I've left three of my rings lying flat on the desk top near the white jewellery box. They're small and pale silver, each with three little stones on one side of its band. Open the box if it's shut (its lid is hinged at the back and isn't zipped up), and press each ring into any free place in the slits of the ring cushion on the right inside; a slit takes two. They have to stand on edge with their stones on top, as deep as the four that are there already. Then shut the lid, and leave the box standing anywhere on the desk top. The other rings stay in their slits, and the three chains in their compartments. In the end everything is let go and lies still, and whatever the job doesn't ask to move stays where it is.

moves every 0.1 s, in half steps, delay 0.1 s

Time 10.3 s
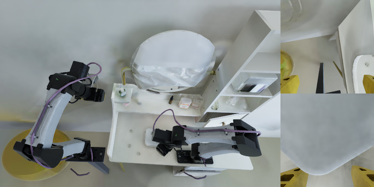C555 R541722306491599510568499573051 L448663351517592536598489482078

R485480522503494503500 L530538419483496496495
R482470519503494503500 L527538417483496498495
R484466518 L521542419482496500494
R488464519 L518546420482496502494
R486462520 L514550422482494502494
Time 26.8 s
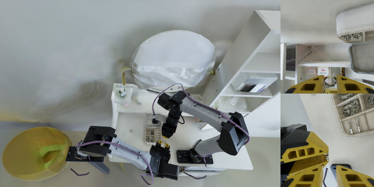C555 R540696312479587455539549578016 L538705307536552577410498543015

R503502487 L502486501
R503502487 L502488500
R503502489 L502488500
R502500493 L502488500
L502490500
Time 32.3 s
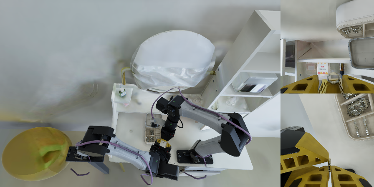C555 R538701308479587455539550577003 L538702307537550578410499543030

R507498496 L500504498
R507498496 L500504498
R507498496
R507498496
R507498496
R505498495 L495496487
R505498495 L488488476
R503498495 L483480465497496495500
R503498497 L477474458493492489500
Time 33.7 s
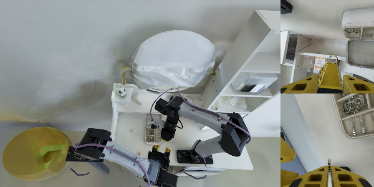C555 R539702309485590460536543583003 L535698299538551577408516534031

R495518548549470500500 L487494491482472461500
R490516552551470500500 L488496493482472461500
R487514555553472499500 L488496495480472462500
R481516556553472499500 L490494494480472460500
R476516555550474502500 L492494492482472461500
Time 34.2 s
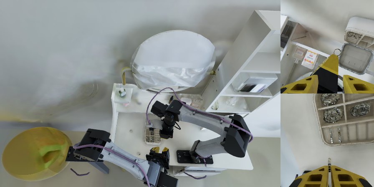C555 R538705316492598484520517596003 L534697297537551578410541516031

R480512546540480503500 L492494494486478468500
R479514534528486504500 L495496495491486480500
R479516524517490504500 L494500499496492491500
R481520517513492503500 L494500501499494496500
R482520512509494504500 L494500501
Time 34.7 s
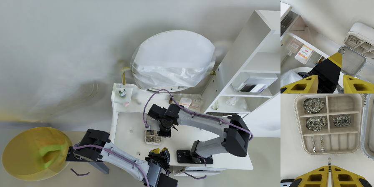C555 R536708321494600501511500599003 L534696296537551578417555504031

R484522510507494502500 L496500501
R483524508505494503500
R483524506504494501500
R485520506504494501500
R487514507504494501500
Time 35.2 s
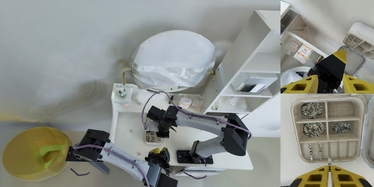C555 R535711321493600503508498600003 L533696296537551578417555503031

R489508507
R493508506 L498504499
R493508506 L500504498
R495508503 L500506498
R495508503 L500506498
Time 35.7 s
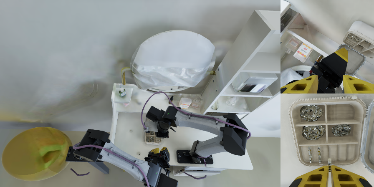C555 R534711322492600504508497600003 L533695296537550578417556503031

R495508503 L500506500
R495508503 L500506500
R495508503 L500506500
R497506503 L500506500
R497504503 L500506500
L500506500
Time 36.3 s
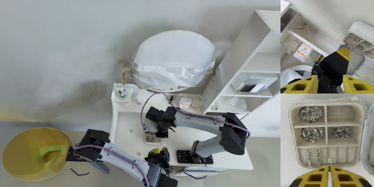C555 R533712322492600504506496600003 L533695296537550578417556503031

L500506500
L500506500
L500506500
R498510500497500497500 L500506500
R498518500497498495500 L500506500
R500524500496498491500 L500506500
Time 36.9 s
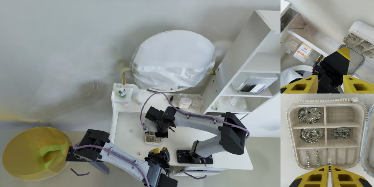C555 R533713322493600504506497600003 L533695296537550578417556503031

R502520500496498493500 L500506500
R502512500
R501510498497500497500
R503512497497500495500
R503512497496500493500
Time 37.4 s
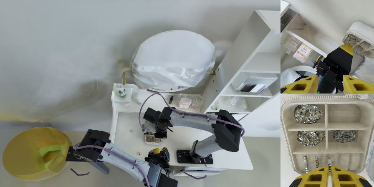C555 R533716322497600501505499600003 L533696296536550578417556503031

R505514497496500493500
R505514497496502493500
R504510499497502495500
R504508499
R504508499
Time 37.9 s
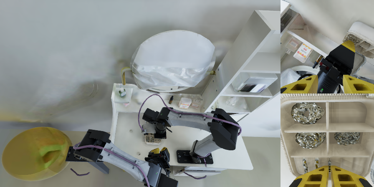C555 R533718322500600500505500600003 L533696296537550578417556503031

R504508499
R504506499
R504506499
R504506499
R504506499
R504506499
R504506499
R504506499
R504506499
R504506499
R504506499
R502498500500502500500
R499490502500502502500
R499492502500502502514
R498492500500500502505
R499492502
R499492502
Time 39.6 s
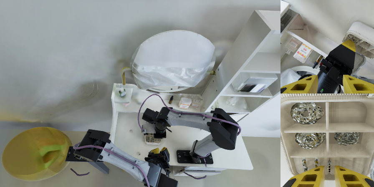C555 R533718322501600500505500600009 L533696296537550578417555503031

R500492502
R499492502
R499492502
R499486502503502503500
R497482503504502507500
R493472504507502511500
R491462506508502517500
R489448507511502522500
R487440507514500525500
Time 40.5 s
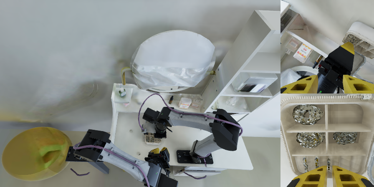C555 R533716322497600502505499600006 L533696296537550578417555503031

R505428505506508517500 L495506512495498503500
R523416501498514509500 L488512526489494507500
R527428500495514503500 L487512524489494507500
R548436505486524501500 L479514542480488509500
R569448504477534499500 L472518554470486511500
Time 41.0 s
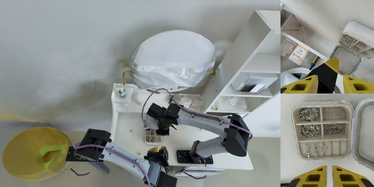C555 R534705324491599505508495600006 L532698299533553578415552501031

R562460499479530499500 L474512545473488509500
R555458491478528501505 L466508547467486508500
R554456485476528504505 L463508544462486505500
R546458487479526507500 L467506533464488505500
R550454484477530508500 L458510541460484506500
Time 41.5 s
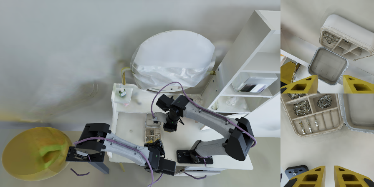C555 R546701326494600495530507595010 L525704310519566573411543484031

R552452475476532510500 L456514538456484505500
R538458476480524509500 L461508526464488503500
R529474485482524511500 L457506525459486502500
R518492491482522511500 L456508521455486501500
R509494494486516512500 L441514520449484500500
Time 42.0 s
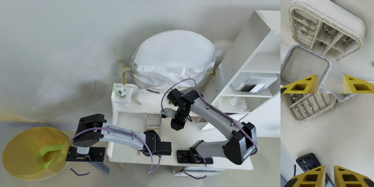C555 R555697325490598485548518586010 L517708319507579561412534466031

R504494491490510509500 L436512524446480499500
R498494484491502506500 L439510513443480495500
R498494484493500506500 L445506503442482491500
R499494486493502504500 L445504495441482487500
R499494486493502504500 L446502488443482485500
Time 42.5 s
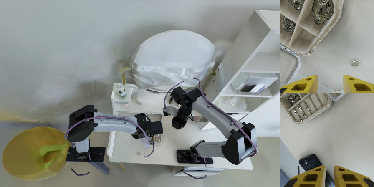C555 R556697326487598483552521583010 L504713328498593536419520444031

R499494486493502504500 L453504485444482483500
R501494485493502504500 L463506484448484480500
R501494485495502503500 L479504480458490481500
R501494485495502503500 L498506482471496482500
R499494486495502503500 L513506485482500484500
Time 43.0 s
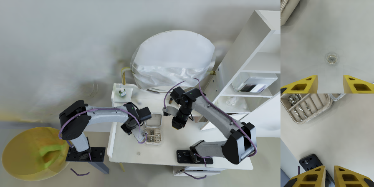C555 R556697326487598483552522583010 L493717329498599511429506430031

R501494485495502503500 L517506492488498484500
R501494485495502503500 L514506497488498486500
R501494485495502503500 L512508497491498488500
R501494485495502503500 L512510497491498490500
R501494485495502503500 L510514498490498492500
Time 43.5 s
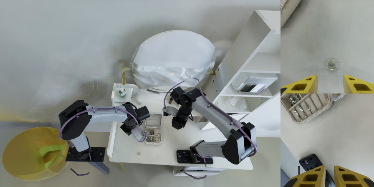C555 R556697326487598482552522583010 L493720329502600508430507429031

R499494488495502503500 L510514498490498492500
R500494492 L509508496490498492500
R499494494 L509502494492500492500
R499496496 L510496491492500492500
R500496498 L508496492492500492500
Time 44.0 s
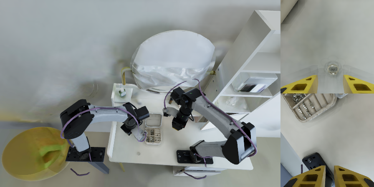C555 R556696324486597480552525582010 L493722330502600507431506428031

R500496500 L508496492490500494500
R500496500 L508496490490500494500
R500496498 L508496492490500494500
R500496498 L508494492492500494500
R500496500 L508494492492500494500
R500496500 L508494492492500494500
R500496500 L508494492492500494500
R500496498 L508494492492500494500
R500496498 L506494492492500494500
R500496498 L505494495495500495500
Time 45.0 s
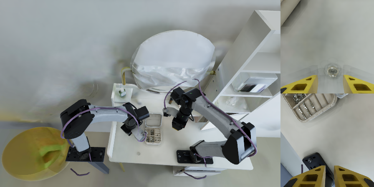C555 R556696324486597480552525582010 L494722330503600505431506428031

R500496500 L505494497
R500496500 L504494499
R500496500 L504494499
L504494499
R500496500 L502494501
L502494501
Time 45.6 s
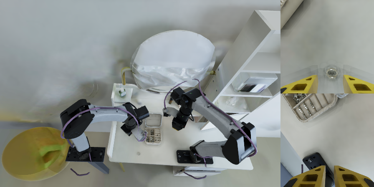C555 R556696324486597480552525582010 L494722329504600503431505428031

L502494501
L504494499
L504494499
L504494501
L500504502498494500500
L501512504499490502500
L499516504497486503500
L499520502497488505500
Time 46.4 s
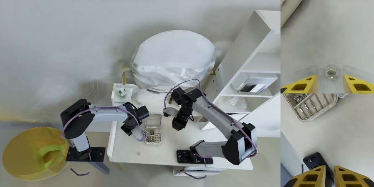C555 R556696324485597480552525582010 L494723329503600503432504427031

L498518500497490505500
L500514500499494502500
L498514499497494505500
L498516499497494505500
L496516499497494505500
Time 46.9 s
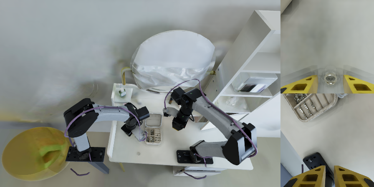C555 R556696324485597480552525582010 L493726329500600501434501425031

L498510499499496502500
L500506500
L498508500
L500508500
L500506500
L500506500
L500508500
L498508500
L498506500
L500508500
L500506500
L500508500
L500508500
L500506500499496502495
L500506500499496502495
L500506500499496502494
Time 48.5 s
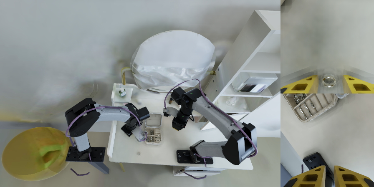C555 R556696324485597480552525582010 L493726329499600501434500425028

L498506500499496502494
L498508500499496502494
L498506499499496502494
L498506499499496502494
L498506499499496502494
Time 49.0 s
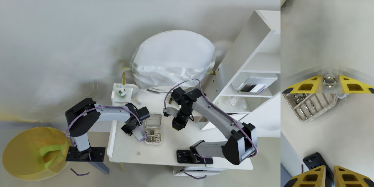C555 R556696324485597480552525582010 L493727329499600501434500425018

L498506499499496502494
L498506499499496502494
L498506499499498502495
L498506499499498502495
L498484499505506503507
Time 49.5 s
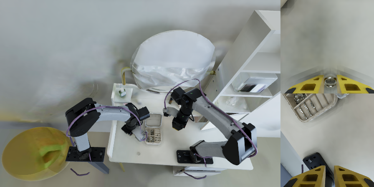C555 R556696324485597480552525582010 L493726329499600500435500424015

L500460500509512502500
L509448502517524504500
L520438507526534504500
L535442510533544502500
L538448513537548501500
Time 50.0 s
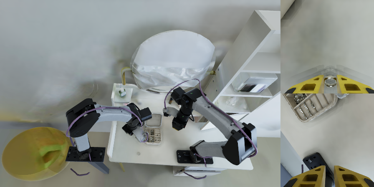C555 R556696324485597480552525582010 L495723329496600505429501429015

L542454512540548503500
L546456513542548502500
L555454513544548502500
L556458511544548502500
L560458510544546504500
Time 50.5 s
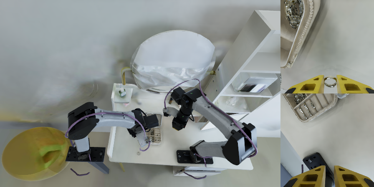C555 R556696324485597480552525582010 L503718328498597525412511453015

L562458508544546504500
L564454503546546503500
L565450498548544501500
L566446494548544501500
L567442490548542501500
